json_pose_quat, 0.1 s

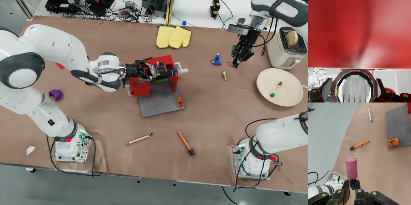R 327 -331 368, -62 22 -75, 77 36 -53, 12. L 353 76 223, 29 -89 -36, 95 32 -1, 78. Camera -283 28 1110, 44 3 -90, 9 -100 1
{"right": {"position": [0.327, -0.331, 0.368], "rotation": [0.337, -0.557, -0.752, 0.101], "gripper": 0.012}, "left": {"position": [0.353, 0.076, 0.223], "rotation": [0.456, 0.478, 0.672, -0.335], "gripper": 0.078}}

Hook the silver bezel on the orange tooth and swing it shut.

{"right": {"rotation": [0.336, -0.557, -0.753, 0.101], "gripper": 0.000}, "left": {"position": [0.354, 0.072, 0.226], "rotation": [0.411, 0.497, 0.704, -0.298], "gripper": 0.038}}
